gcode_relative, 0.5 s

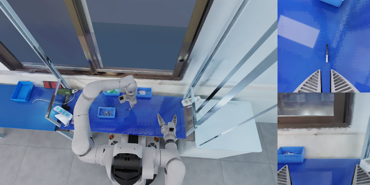R 349 -255 196, 92 1 -39, 0 -100 -2, 119. L 464 26 77, 0 0 -100, 93 36 -1, 16. Camera -99 -42 1415, 46 1 -89, 5 -100 1

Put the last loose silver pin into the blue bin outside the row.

T2 G91 G1 X-2.2 Y9.0 Z-21.2 A0.4 B-0.3 C-1.0 S17.6
